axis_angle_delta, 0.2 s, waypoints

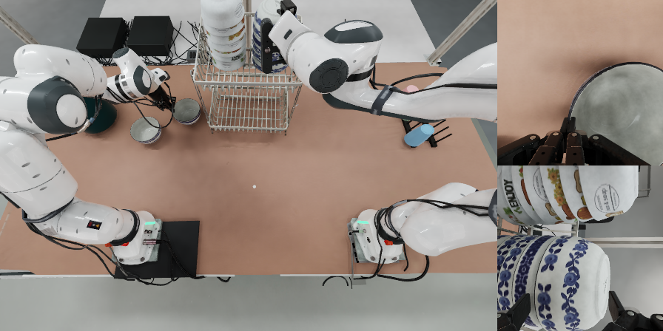R 567 -76 519, 92 18 -34, 33 6 94, 89. L 599 440 73, 0 -17 -98, 1 -98 17, 4. Camera -55 18 936, 36 1 -93, -1 -100 -2

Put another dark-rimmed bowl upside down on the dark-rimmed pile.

right position: -3.5 -0.8 4.0; rotation: -0.13 0.69 -0.71 0.3; gripper: 9.0
left position: -3.0 -1.0 7.9; rotation: -0.95 -0.27 -0.13 6.3; gripper: 0.0
